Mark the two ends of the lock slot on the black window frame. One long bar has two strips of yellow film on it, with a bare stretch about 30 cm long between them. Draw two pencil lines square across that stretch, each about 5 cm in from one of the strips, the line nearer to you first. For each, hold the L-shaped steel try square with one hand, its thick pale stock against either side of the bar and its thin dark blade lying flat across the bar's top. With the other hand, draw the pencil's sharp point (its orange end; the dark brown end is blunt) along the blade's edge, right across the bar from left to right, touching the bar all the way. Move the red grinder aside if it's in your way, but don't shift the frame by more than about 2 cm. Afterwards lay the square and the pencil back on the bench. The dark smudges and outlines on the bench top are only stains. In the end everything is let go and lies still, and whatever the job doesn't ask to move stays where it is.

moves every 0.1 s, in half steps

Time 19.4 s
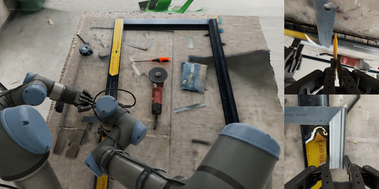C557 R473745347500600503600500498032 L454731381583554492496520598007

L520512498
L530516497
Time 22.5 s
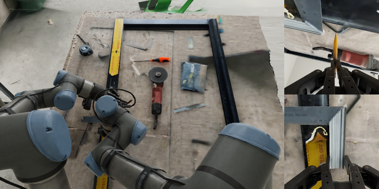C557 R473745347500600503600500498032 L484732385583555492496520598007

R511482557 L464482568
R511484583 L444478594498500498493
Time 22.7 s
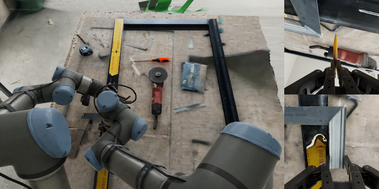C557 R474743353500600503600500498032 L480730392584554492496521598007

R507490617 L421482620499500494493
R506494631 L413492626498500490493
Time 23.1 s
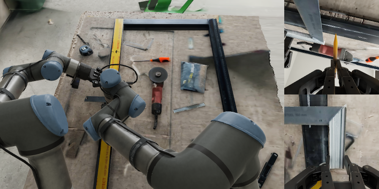C557 R474742377500600503600500498032 L465728416587549491497521598007

R506502629 L412498620500500490493
R507502617 L417498613498500490493
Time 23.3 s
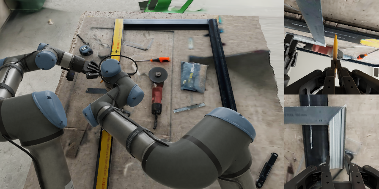C557 R475742389501600504600499499032 L457727427588547491498521598007

R507502580 L440500580499500492493
R506504554 L459502554
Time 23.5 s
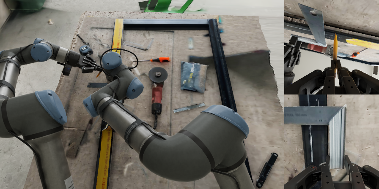C557 R475742395501600504600499498032 L452727434589545491499522598007

R504502522 L484504521
R504502511 L492502510
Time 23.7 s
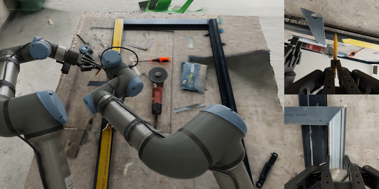C557 R475742398501600504600499499032 L450727436589544491499522598007

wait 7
R500506500
R498510500
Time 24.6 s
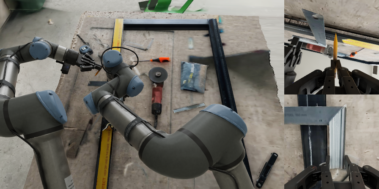C557 R475742398501600504600499498032 L450727436589544491499522598007

R498516500498500502490 L507506495
R498516500 L514510489
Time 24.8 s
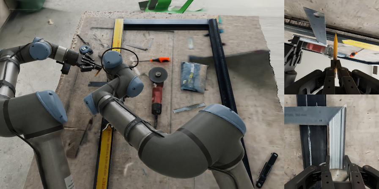C557 R475743398501600504600499498032 L450728436589544491499522598007

R498512498 L523514483
R496508501498500500490 L527508483
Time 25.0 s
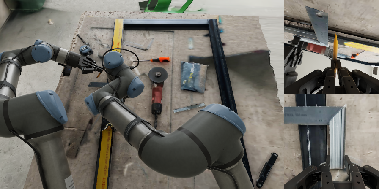C557 R475745398500600503600500498032 L452730434589544491499522597007

R494504499 L527508483
R492502499 L523506483
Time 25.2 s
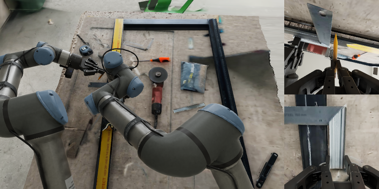C557 R475745398500600503600500498032 L454732432589544491499522597007

R492500499 L517500491
R490500500 L508496497
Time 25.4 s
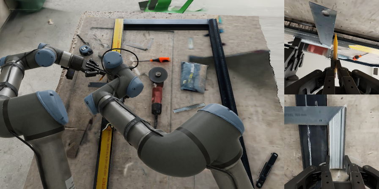C557 R475745398500600503600500498032 L455732432589544491499522597007

R490500500 L504494501
R494498499 L502494502
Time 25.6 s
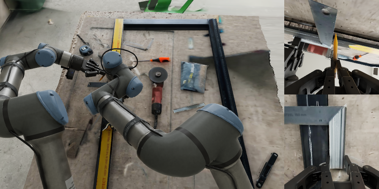C557 R474745398500600503600500498032 L455732432589544491499522597007

R496498499 L502494502
R496498499 L502494502
R496498499 L502494502
R496498499 L502494502
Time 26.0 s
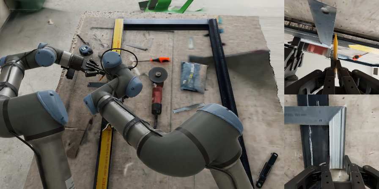C557 R474745398500600502600500498032 L455732432589544491499522598007

L502494500
L502496500
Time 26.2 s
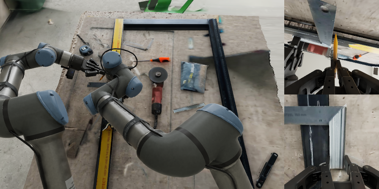C557 R474745398500600502600500498032 L455732432589544491499522598007

hold
hold
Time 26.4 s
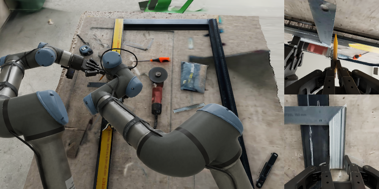C557 R474745398500600502600500498032 L455731432589544491499522598007

hold
L510506498
L518510497
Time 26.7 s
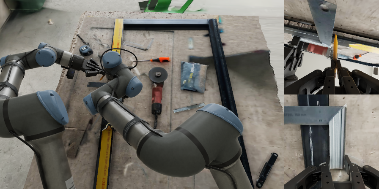C557 R474745398500600502600500498032 L456732432589544491499522598007

L528514497
L530514497
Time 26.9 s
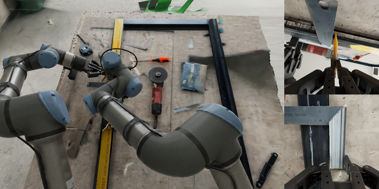C557 R474745398500600502600500498032 L459733431589544491499522598007

L534512496
L533508494
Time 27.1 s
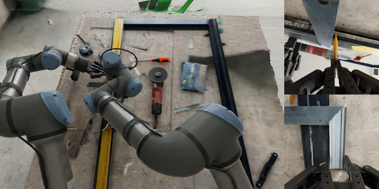C557 R474745398500600502600500498032 L462735431589544491499522598007

L533502494
L532502496
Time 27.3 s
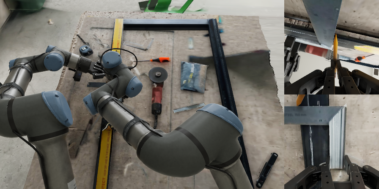C557 R474745398500600502600500498032 L465735430589544491499522598007

L534502498
L536502499
